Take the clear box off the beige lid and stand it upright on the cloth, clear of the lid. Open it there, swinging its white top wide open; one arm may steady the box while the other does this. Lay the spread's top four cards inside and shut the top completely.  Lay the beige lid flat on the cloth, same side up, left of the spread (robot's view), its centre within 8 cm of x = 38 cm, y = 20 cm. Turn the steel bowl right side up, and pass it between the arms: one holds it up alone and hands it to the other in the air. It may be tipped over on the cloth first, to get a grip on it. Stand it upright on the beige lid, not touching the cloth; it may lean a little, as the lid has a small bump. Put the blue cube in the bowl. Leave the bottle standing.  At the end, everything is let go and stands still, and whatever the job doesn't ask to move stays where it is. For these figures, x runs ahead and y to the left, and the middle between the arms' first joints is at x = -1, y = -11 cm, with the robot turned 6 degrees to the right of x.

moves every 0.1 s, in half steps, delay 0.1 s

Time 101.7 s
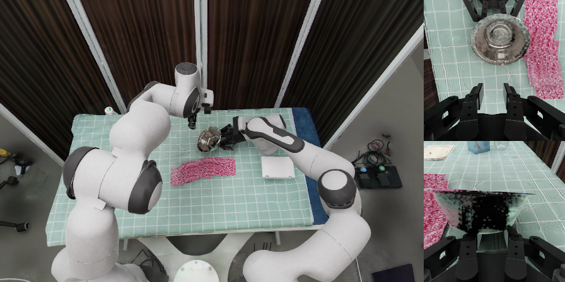C561 R504794408416554499499500600034e598707312 L478755408502600500502500400030e444649301

R530500499500498500506 L466484485493484496500
R530500499498498499506e515510489 L461498478487472494500
R536498501498500499513 L455506476485468490505
R538496501500500500509 L455506476486470491505
R545496499500500500516 L456508471486470491506
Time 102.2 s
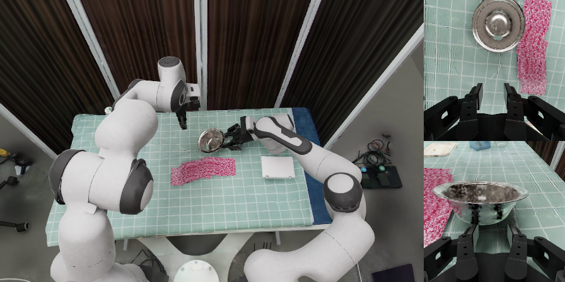C561 R514794408416554499498500600049e602708308 L467752403509599491525489404035e439646299

R545496499500500500509 L459508471486470491500
R550494500500500500511 L455508473485470490500
R548494498 L455508473485468490500
R541494501 L456508474486468491500
R534494500 L458508473486470491500
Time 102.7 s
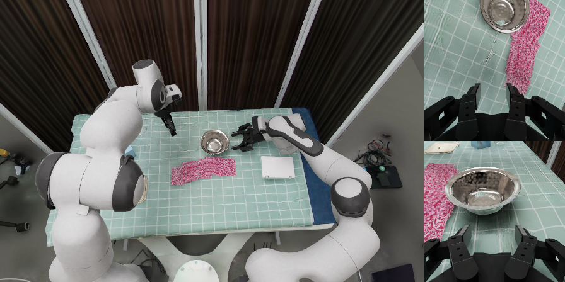C561 R526793408416554499499500600062e606708305 L455755396521596482551474418037e434644298

R517498498e509510492 L458508473486470491506
R506498499e508512494 L455506476488470490506
L456508474486470491507
L458508473486468491500
L476504485494482495500
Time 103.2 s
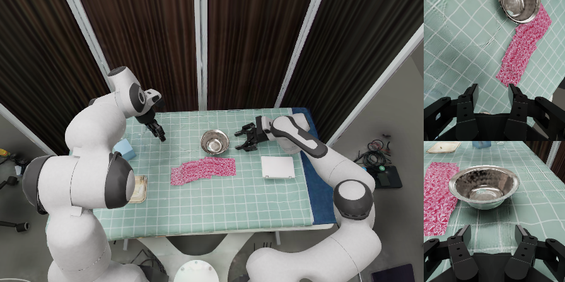C561 R528793408416554498498500600062e607709304 L444757390533592478568461437045e430643298

L480502486494486495500
L482502487491482495500
L472506484492482494500
L481504492495490496500
L492500491497492497500
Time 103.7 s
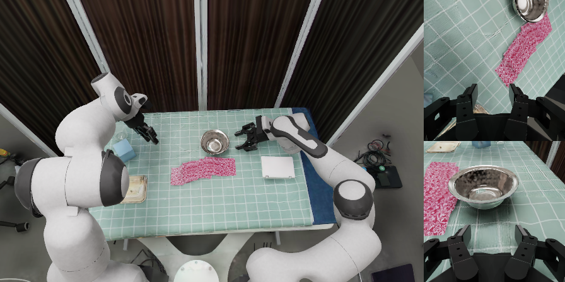C561 R528793408416554498498500600062e607709304 L437759387541589478574454451046e427643297

L492500494495490496500
L485502490495490496500
L486502491497490497500
L491500495497492497500
L491500492497492497500
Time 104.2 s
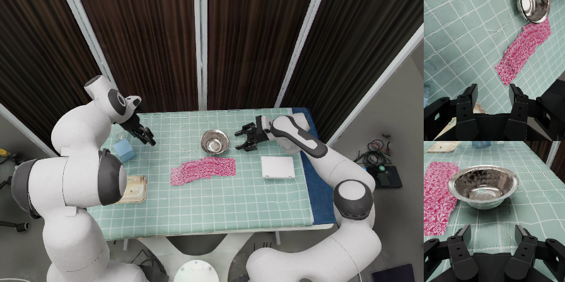C561 R528793408416554498498501600062e607709304 L434759385544587478577451459046e426643297

L486500491497492497500
L494500495
hold
hold
hold
